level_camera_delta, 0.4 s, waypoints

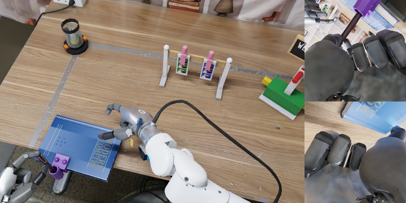R -135 813 404, -67 74 0, -18 -16 -97, 73, tips -54 -122 236, -53 -209 236, -11 -138 135, 9 -142 131, 21 -151 119. L -293 788 281, 81 24 53, -56 6 83, 10, tips -47 161 224, -47 179 225, -18 148 133, 0 151 127, 13 162 117. Camera 903, 0 86 52, 100 0 0

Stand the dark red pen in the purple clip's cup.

R500500500500500500501t500499500i500501500m500500500r500500500 L502513499500500500490t500500500m500500500l500500500
